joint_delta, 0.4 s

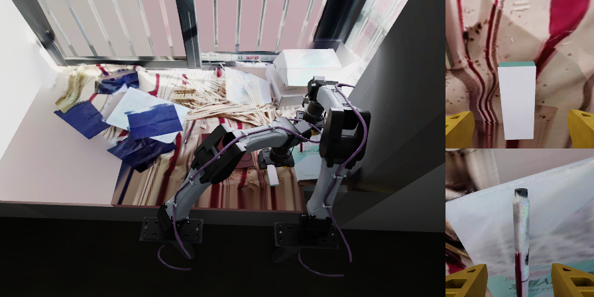R joints -4 118 92 -64 0 2, 391 -258 70, 1 1 -100, -12 -99 -1, 45. L joints -57 126 102 -63 -1 -64, 241 -130 52, 4 -2 -100, 12 -99 2, 69. Camera -198 45 907, 51 2 -86, 4 -100 0

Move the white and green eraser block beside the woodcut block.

R501496494494502500499 L498509498483507491499
